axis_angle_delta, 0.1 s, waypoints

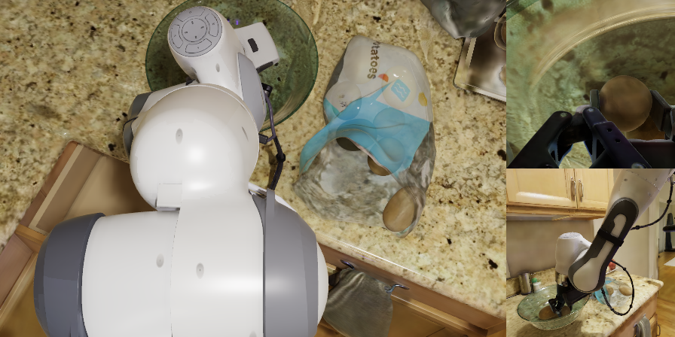R 690 59 34, 28 -10 -95, 28 96 -1, 52. Camera 144 -32 1010, 38 5 -92, 12 -99 0

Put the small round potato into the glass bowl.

position: -0.2 0.0 0.4; rotation: 0.03 0.94 -0.33 0.2; gripper: 6.6
